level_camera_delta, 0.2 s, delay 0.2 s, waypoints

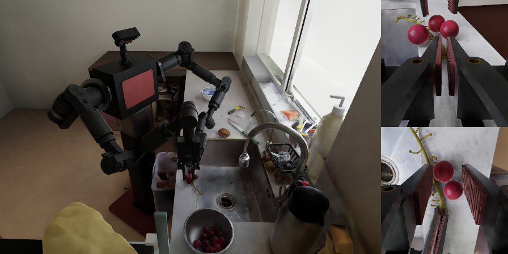R -9 780 736, -1 100 0, -100 -1 -2, 31. L -1 808 810, -20 28 -94, -98 0 21, 5. Camera 824, 0 57 82, 100 0 0

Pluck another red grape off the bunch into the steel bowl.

R503509500500495500503 L500500500500501500495
